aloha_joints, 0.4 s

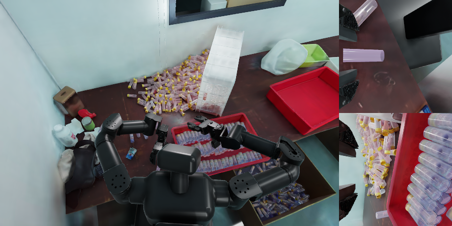R joints -87 -68 96 -127 89 -21 22, 497 -90 173, 64 54 -54, -64 77 1, 46. L joints -89 33 -115 -94 12 -42 -82, 247 113 31, -53 9 -84, 17 99 0, 48. Camera -184 32 1234, 57 2 -82, 4 -100 0
[-1.552, 0.567, -2.013, -1.642, 0.210, -0.731, -1.433, 0.58, -1.516, -1.190, 1.672, -2.219, 1.548, -0.363, 0.380, 0.56]

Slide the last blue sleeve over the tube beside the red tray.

[-1.527, 0.558, -2.017, -1.623, 0.183, -0.744, -1.417, 0.47, -1.516, -1.190, 1.672, -2.219, 1.548, -0.363, 0.380, 0.56]
